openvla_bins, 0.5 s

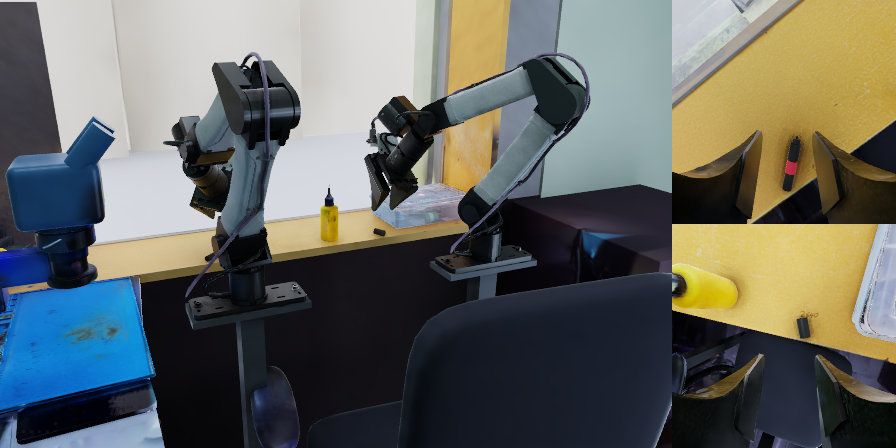R 108 -48 1347, -44 57 69, 82 -5 57, 48. L -246 -21 1281, 14 30 94, 96 21 -21, 48. Camera 474, -1 -95 -32

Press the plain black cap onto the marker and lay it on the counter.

135 147 137 149 114 124 140 115 144 114 124 144 119 140
